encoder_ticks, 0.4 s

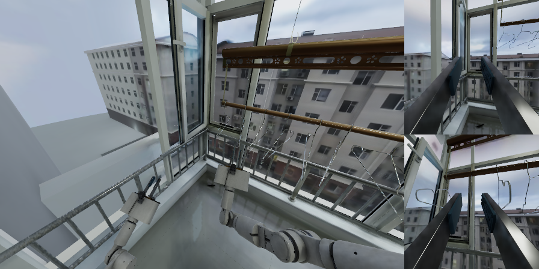R joints -54 110 92 -7 10 -95 -35, 609 -190 64, 70 -27 66, -38 -93 2, 28. L joints -81 -95 111 -78 7 -42 1, 541 244 -74, 85 -34 41, -37 -93 0, 28. Torso joints 45. Base. Camera 49 -1 468, 88 0 -47, 0 -100 0
1430,3300,3094,1966,2164,962,1653,28,1123,967,3312,1160,2127,1568,2061,28,45,0,0,2048

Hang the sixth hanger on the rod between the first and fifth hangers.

1333,3331,3167,1947,2052,892,1653,28,1129,967,3313,1130,2128,1593,2061,28,31,0,0,2048
